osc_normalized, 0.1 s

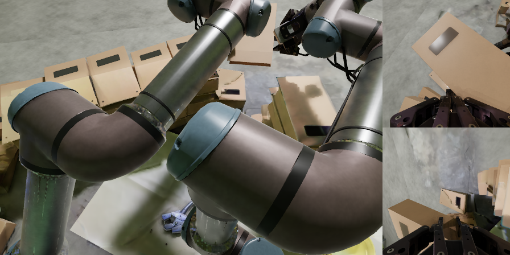R 566 -441 380, 54 15 -83, -84 22 -50, 30. L 645 -305 382, 24 -31 -92, -92 -37 -12, 1. Camera -46 -39 871, 57 -12 -81, -20 -98 0

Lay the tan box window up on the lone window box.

[0.019, -0.029, -0.018, -0.006, -0.004, 0.009, 0.32, 0.013, -0.025, -0.022, -0.004, -0.001, 0.012, 0.99]
